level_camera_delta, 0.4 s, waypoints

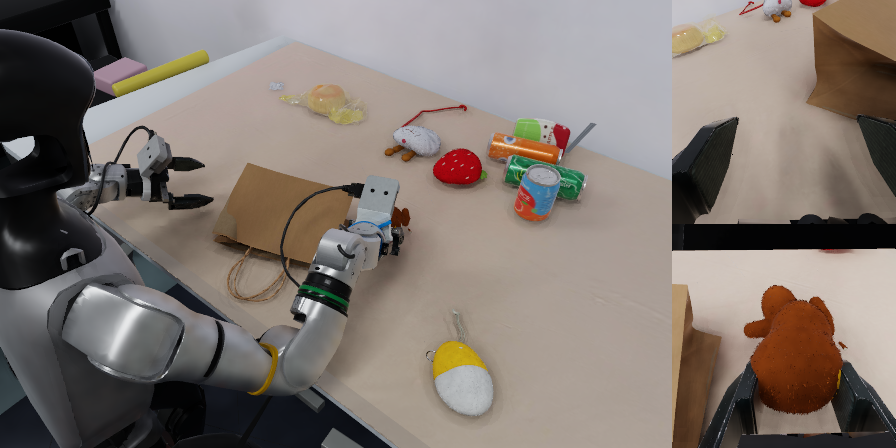R 80 594 610, 32 57 76, 94 -6 -35, 40. L -240 586 729, 89 28 36, 33 16 -93, 82. Camera 640, 0 69 73, 100 0 0

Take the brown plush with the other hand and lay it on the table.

R480435493516466474493 L510441490488517495500
